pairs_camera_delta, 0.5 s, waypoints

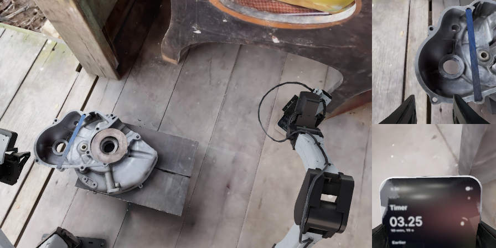R 407 -56 1074, 40 -36 84, 78 61 -11, 73. L -443 79 833, 20 -33 92, 95 28 -10, 35. Camera 1057, 0 -34 -94

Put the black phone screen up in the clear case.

R: position x=+4 y=+10 z=+26 rotation rx=-0.1 ry=-0.5 rz=+0.0 grip=-2 | L: position x=+0 y=+0 z=+0 rotation rx=-0.1 ry=-0.1 rz=-0.1 grip=+1
